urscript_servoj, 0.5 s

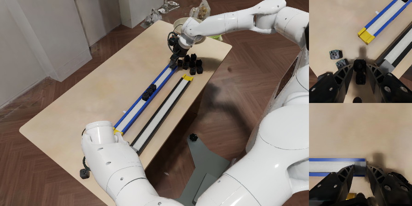R joints -17 -44 -4 -68 110 44 -26, 571 -283 40, 37 3 -93, 7 -100 0, 33. L joints 36 -23 -18 -86 -46 49 -32, 455 331 59, 24 -20 -95, -65 -76 -1, 31. Camera 117 498 799, 37 -50 -78, -80 -60 0
servoj([-0.2962, -0.7706, -0.0756, -1.1836, 1.9168, 0.7663, -0.4534]) # right
rq_move(156) # right
servoj([0.6217, -0.3998, -0.3076, -1.5036, -0.7964, 0.8484, -0.5543]) # left
rq_move(163) # left

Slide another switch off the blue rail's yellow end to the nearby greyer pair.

rq_move(199) # right
servoj([0.6539, -0.4297, -0.2953, -1.4648, -0.7974, 0.8117, -0.5328]) # left
rq_move(255) # left
